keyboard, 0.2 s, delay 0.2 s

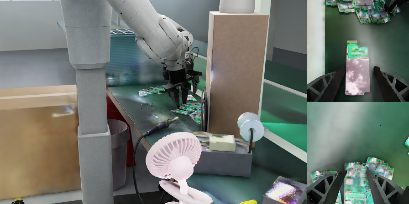R 117 434 1286, 16 98 11, 73 -19 66, 38. L 165 436 1429, 10 88 -46, -98 0 -21, 53. Camera 450, 0 31 95, 100 0 0

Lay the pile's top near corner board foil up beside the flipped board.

R> a3 r10 w1 x9 L> a1 r12 s2
